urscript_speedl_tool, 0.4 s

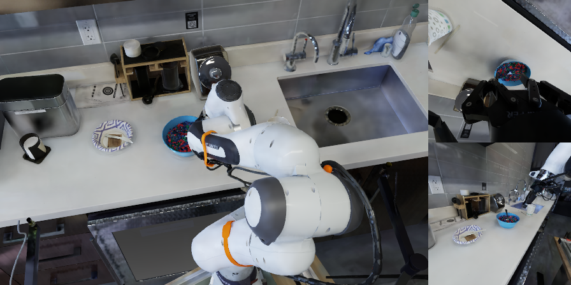R -23 1036 827, -17 92 34, -81 6 -58, 63. Camera 1197, 0 80 60, 100 0 0

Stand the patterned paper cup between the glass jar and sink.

speedl(in_tool([0.072, -0.088, -0.018, 0.05, -0.18, 0.11]), a=5)
rq_move(72)
